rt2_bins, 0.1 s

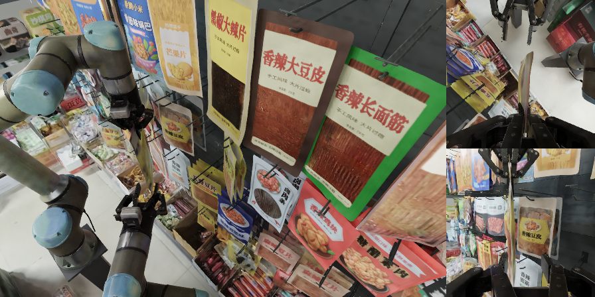R 265 91 1163, 71 70 -14, 70 -71 0, 50. L 336 202 1269, 0 0 -100, -78 63 0, 2. Camera 93 -370 1816, 50 45 -73, 67 -74 1

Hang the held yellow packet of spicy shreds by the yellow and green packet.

0 128 127 128 128 128 128 109 129 123 125 128 128 123 255
